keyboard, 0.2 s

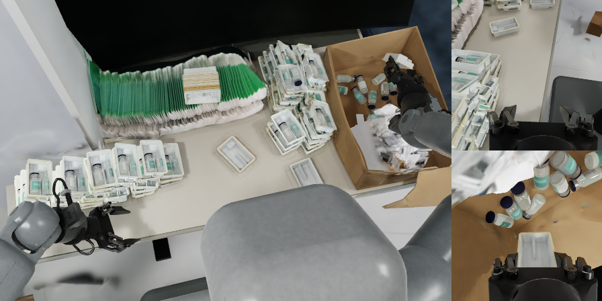R 483 1251 791, 9 47 88, -90 -34 27, 60. L -226 1243 323, 56 80 23, 39 0 -92, 74. Camera 1350, 0 92 39, 100 0 0

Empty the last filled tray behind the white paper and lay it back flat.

R> r1 w1 k1 q4 l8 x2
